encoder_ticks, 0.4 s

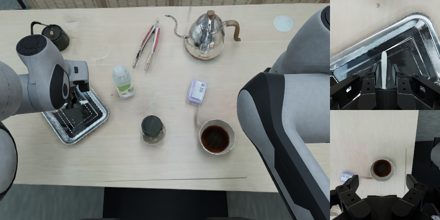R joints 0 -40 1 -154 0 113 46, 329 -247 298, -1 -1 -100, -100 1 1, 85. L joints 3 14 2 -143 -1 156 41, 470 296 49, 0 0 -100, -98 -18 0, 26. Camera 120 -10 894, 34 0 -94, -1 -100 0
2046,1592,2057,301,2046,3330,2571,85,2083,2205,2074,425,2038,3827,2510,26

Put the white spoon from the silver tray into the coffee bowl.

2046,1592,2057,301,2046,3330,2571,85,2086,2232,2073,431,2036,3849,2512,27
